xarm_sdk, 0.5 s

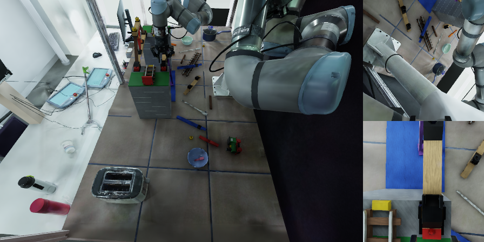R 534 246 423, 2 -2 -100, -100 -8 -2, 44. L 84 391 776, -1 -78 -62, 57 -51 64, 38. Camera 384 1118 1019, 2 -57 -82, -100 -5 1
right.set_servo_cartesian([534.1, 246.1, 423.2, -179.0, -1.3, -85.6])
right.set_gripper_position(427)
left.set_servo_cartesian([84.3, 390.6, 776.1, 134.2, 27.2, 22.9])
left.set_gripper_position(369)

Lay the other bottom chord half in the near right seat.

right.set_servo_cartesian([514.4, 237.6, 432.4, -179.3, -1.8, -98.1])
right.set_gripper_position(426)
left.set_servo_cartesian([84.2, 390.7, 776.0, 134.2, 27.2, 22.9])
left.set_gripper_position(372)
